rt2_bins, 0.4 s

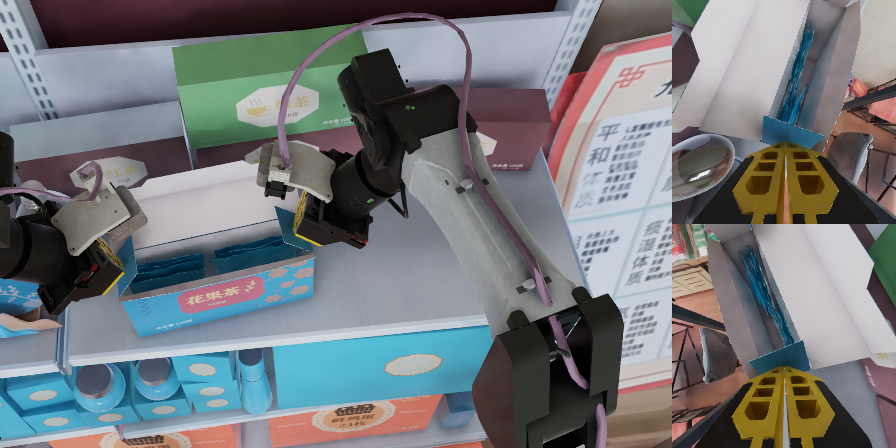R 428 -54 143, 8 56 -82, 98 -21 -5, 0. L 400 159 142, 21 -52 -83, -89 -45 6, 0. Camera 15 -4 856, 50 -11 -86, -14 -99 4

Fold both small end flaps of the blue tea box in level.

0 126 141 120 128 128 128 255 130 116 121 128 127 128 255
